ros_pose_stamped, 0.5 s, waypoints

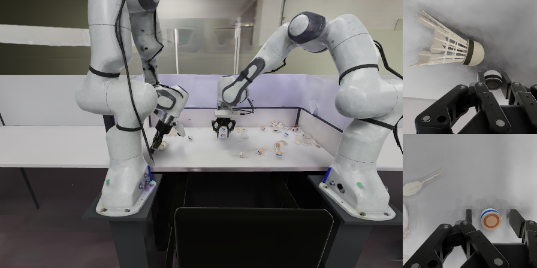R 480 17 12, 0 0 -100, -3 100 0, 55. L 285 390 16, -9 48 -87, -98 -20 -1, 26. Camera -612 118 483, 92 2 -39, 2 -100 0
right_pose: {position: {x: 0.4798, y: 0.0172, z: 0.0118}, orientation: {x: -0.016, y: 1.000, z: 0.000, w: 0.001}}
right_gripper: {position: 0.0546}
left_pose: {position: {x: 0.2848, y: 0.3902, z: 0.0159}, orientation: {x: -0.749, y: 0.612, z: 0.194, w: 0.165}}
left_gripper: {position: 0.0256}

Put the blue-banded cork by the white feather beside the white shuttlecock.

right_pose: {position: {x: 0.4800, y: 0.0173, z: 0.0120}, orientation: {x: -0.016, y: 1.000, z: 0.000, w: 0.001}}
right_gripper: {position: 0.0004}
left_pose: {position: {x: 0.2838, y: 0.3898, z: 0.0160}, orientation: {x: -0.749, y: 0.612, z: 0.194, w: 0.164}}
left_gripper: {position: 0.0541}
